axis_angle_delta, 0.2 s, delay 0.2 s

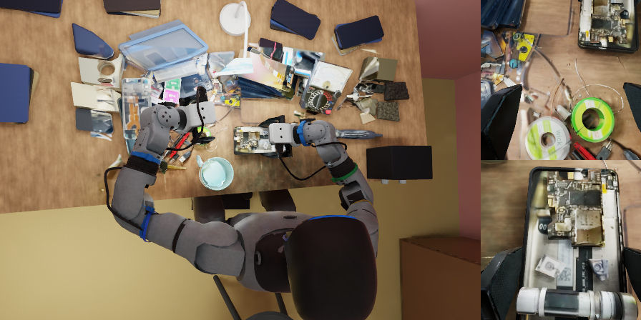R 233 -28 28, -4 68 -73, 100 4 -2, 77. L 274 129 83, 9 -72 -69, -99 -13 1, 81. Camera 149 199 858, 3 -19 -98, -2 -98 19

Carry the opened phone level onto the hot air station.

right position: 0.3 0.0 0.9; rotation: 0.43 -0.89 -0.13 0.9; gripper: 6.0
left position: 0.0 0.0 0.0; gripper: 8.2
